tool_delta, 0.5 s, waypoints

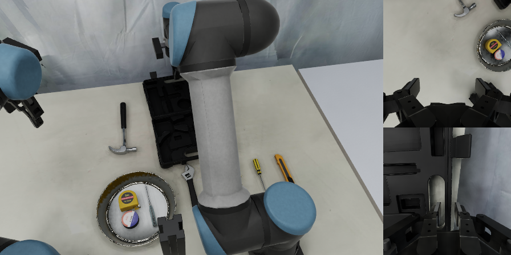R -60 841 920, -1 100 3, -25 -3 97, 23. L -391 547 449, 0 100 -3, 87 -1 -49, 85. Camera 883, 0 80 61, 100 -1 0

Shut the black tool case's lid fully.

R500499510500500500499
